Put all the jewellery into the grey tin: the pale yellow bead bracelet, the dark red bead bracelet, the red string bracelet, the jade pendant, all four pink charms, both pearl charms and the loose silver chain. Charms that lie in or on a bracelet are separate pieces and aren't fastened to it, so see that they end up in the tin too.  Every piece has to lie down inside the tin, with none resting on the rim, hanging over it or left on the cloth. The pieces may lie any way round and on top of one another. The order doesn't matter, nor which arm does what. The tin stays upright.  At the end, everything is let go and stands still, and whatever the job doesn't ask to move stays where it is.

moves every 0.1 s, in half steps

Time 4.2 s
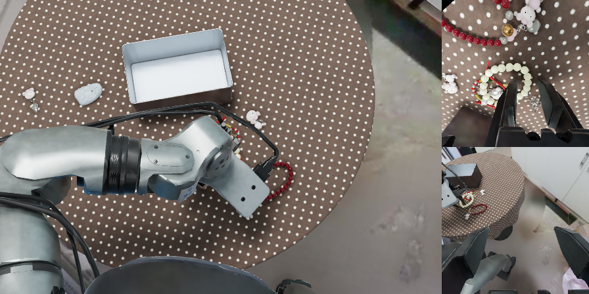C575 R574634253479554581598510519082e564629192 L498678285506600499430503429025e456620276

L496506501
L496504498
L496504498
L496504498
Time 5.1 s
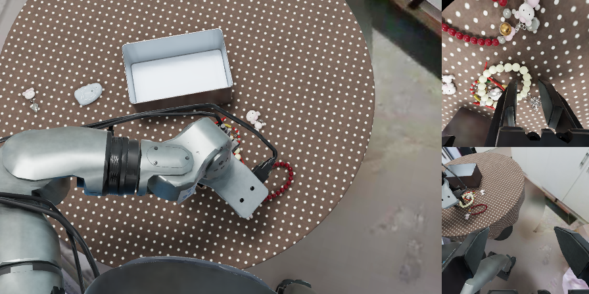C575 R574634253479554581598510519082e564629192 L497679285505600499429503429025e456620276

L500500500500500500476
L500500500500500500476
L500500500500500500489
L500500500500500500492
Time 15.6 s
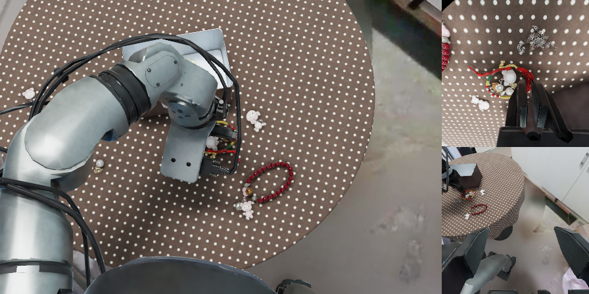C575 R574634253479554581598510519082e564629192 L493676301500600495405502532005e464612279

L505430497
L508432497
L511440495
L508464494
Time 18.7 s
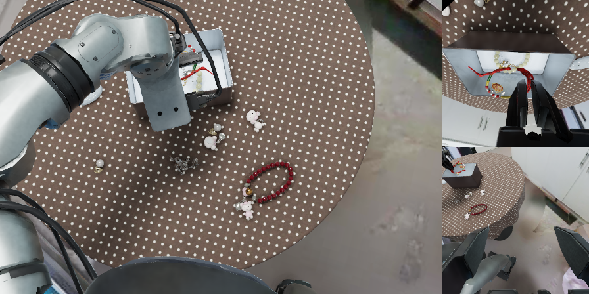C575 R574634253479554581598510519082e564629192 L480662319500598520402504481005e453605278

L496540501
L495544503
L491546504
L492544503
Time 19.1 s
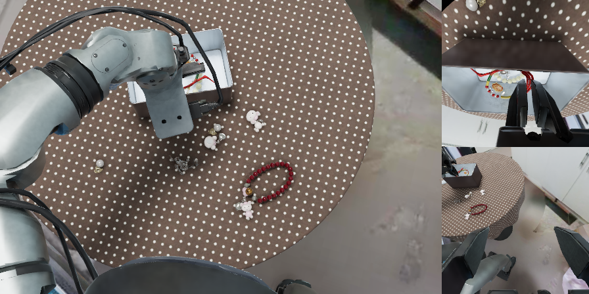C575 R574634253479554581598510519082e564629192 L481669319500598520402504481005e454608278

L492540503
L493526504
L491514504
L491506501501500504514
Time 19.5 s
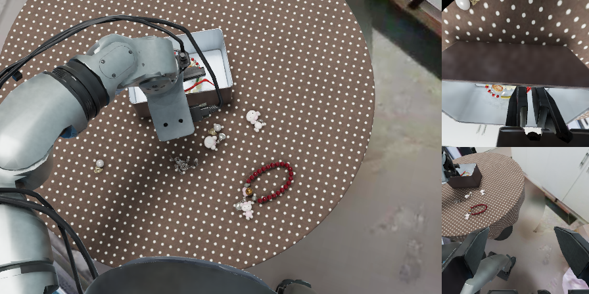C575 R574634253479554581598510519082e564629192 L481672319500598521402504480006e455610278

L493506500501502504510
L493506500501500504506
L493506500
L494504499
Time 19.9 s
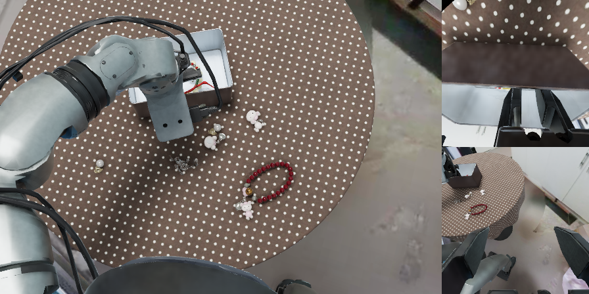C575 R574634253479554581598510519082e564629192 L480673319499598521402503481014e455610278

L496502501
hold
hold
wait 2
L500478500
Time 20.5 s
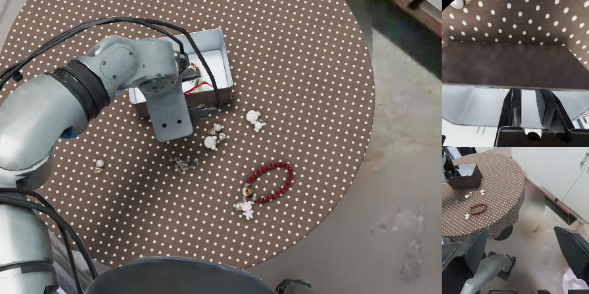C575 R574634253479554581598510519082e564629192 L480673320498598521402502480014e455609278

L500454500
L505412497496510498500
L513384494495520496500
L538400463489542498519
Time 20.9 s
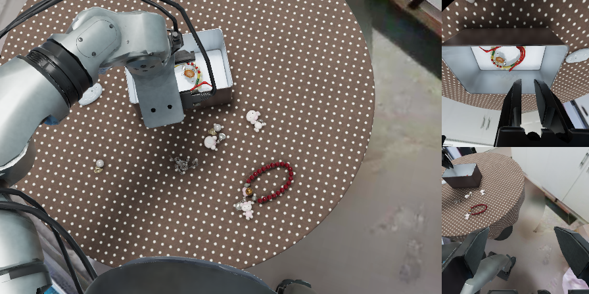C575 R574634253479554581598510519082e564629192 L479657320497598521401500487018e453603278

L560430431482560498519
L577482410480572499511
L579516409480574499500
L573550418483570499500
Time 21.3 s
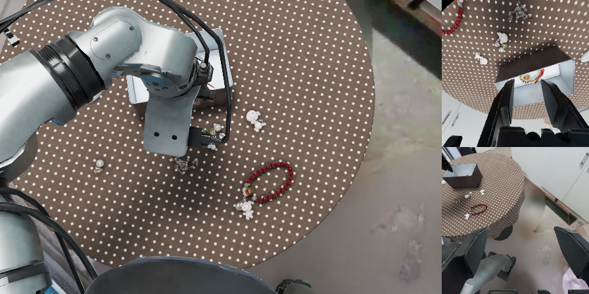C575 R574634253479554581598510519082e564629192 L491655306503600509404500528033e455600279

L561568430486562500500e534552508
L538572456490542499500e527558504
L526566478495528496500
L512546499501512497500
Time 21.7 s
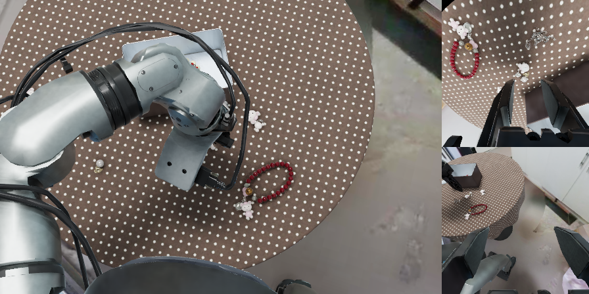C575 R574634253479554581598510519082e564629192 L497669298504600500414503551033e460609279

L508536502503506498500
L505516504
L506504501
L507496500
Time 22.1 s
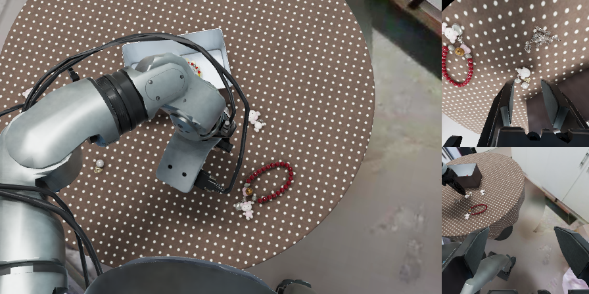C575 R574634253479554581598510519082e564629192 L497672298503600502415502553033e461612279

L506496498
L506496498
L506496498
L504498499
hold
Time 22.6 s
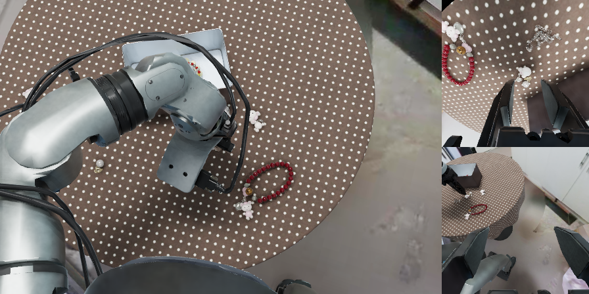C575 R574634253479554581598510519082e564629192 L497672298504600502415502553033e461612279

hold
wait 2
L502512499
L503526498497502499500
L501532502
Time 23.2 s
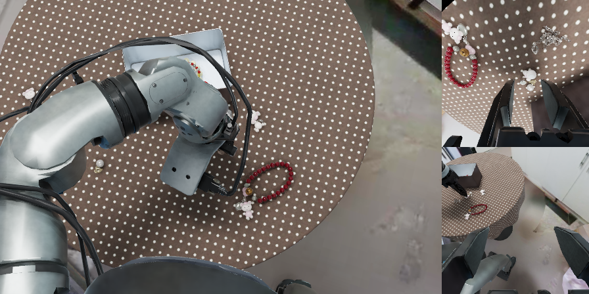C575 R574634253479554581598510519082e564629192 L499674297506600500416505553033e462613279

L496530505
L495524503
L495520503
L495512503
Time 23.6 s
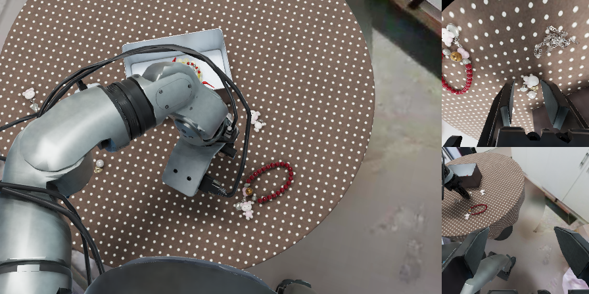C575 R574634253479554581598510519082e564629192 L499678297506600500416505554033e463615279

L494508502
L496506501
L496504501
L496504501
L496504501
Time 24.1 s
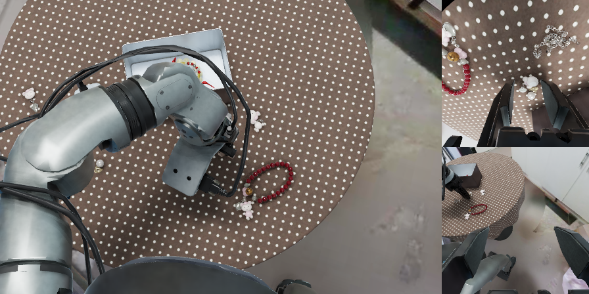C575 R574634253479554581598510519082e564629192 L499679298505600500416505554033e463615278

L496502501
hold
hold
hold
L498500501501500502468
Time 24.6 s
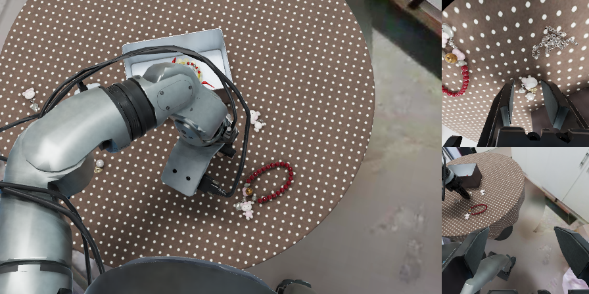C575 R574634253479554581598510519082e564629192 L498679298505600500416504554027e463615278

L498500501500500500468
L500500500500500500480
L500500500500500500480
L500500500500500500480
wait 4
L500476500
L500450500
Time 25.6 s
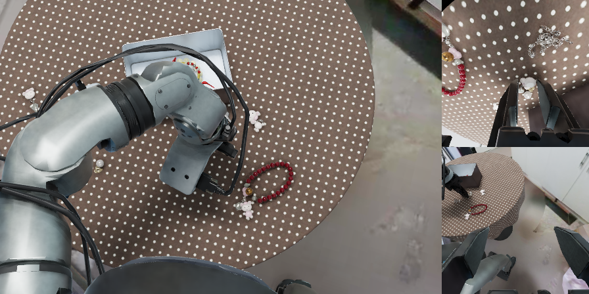C575 R574634253479554581598510519082e564629192 L497677299503600502415502553021e462614279

L503406501502488496490
L506378501504480495490
L491382533507458493490
L477400563511442491490
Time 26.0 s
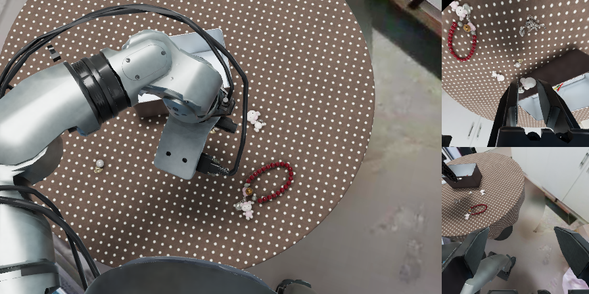C575 R574634253479554581598510519082e564629192 L495658303503600508408500539021e458605279

L457450598513432491490
L448486617516428492490
L460544594514442493490
L468586564514456496490
